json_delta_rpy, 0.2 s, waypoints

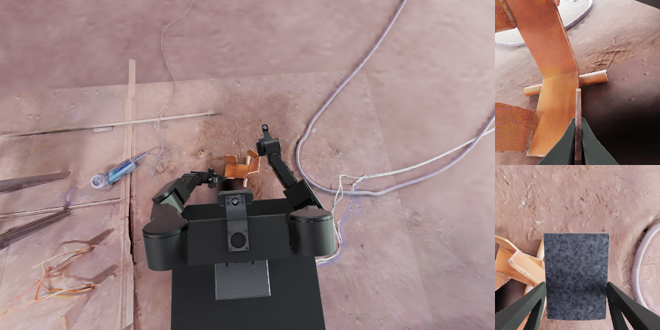R 454 -146 234, 38 1 -92, 14 -99 4, 60. L 364 78 55, 4 -94 -35, -92 10 -38, 5. Camera -49 -22 1425, 33 -2 -94, -7 -100 -1

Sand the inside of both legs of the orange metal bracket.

{"right": {"position": {"x": 23.4, "y": -47.0, "z": -50.5}, "rotation": {"roll": 2.4, "pitch": -1.7, "yaw": -15.6}, "grip": 0.49}, "left": {"grip": 0.00}}
